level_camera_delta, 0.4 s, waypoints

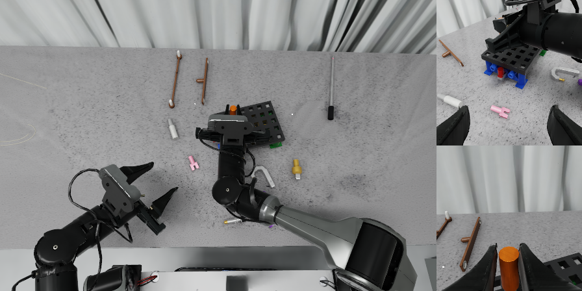R 38 607 333, 5 18 98, 100 -2 -4, 16. L -121 580 154, 64 37 67, 71 5 -70, 68. Camera 740, 0 93 37, 100 0 0

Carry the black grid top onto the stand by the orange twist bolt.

R491512501500499500484 L500500501499501500501
